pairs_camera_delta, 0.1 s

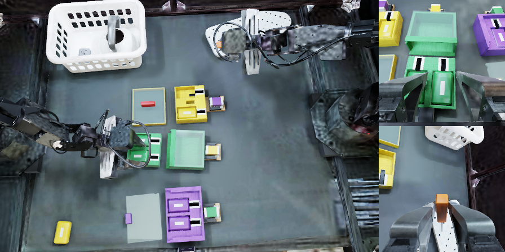R 89 -215 806, -64 -15 75, -3 -97 -23, 16. L -126 74 805, 71 24 66, 1 94 -35, 42. Camera 831, 0 -34 -94

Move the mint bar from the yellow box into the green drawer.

R: position x=+5 y=-19 z=+19 rotation rx=+5.4 ry=+14.9 rz=-2.2 grip=-16 | L: position x=-8 y=+3 z=+3 rotation rx=+0.4 ry=-0.9 rz=+0.7 grip=+6
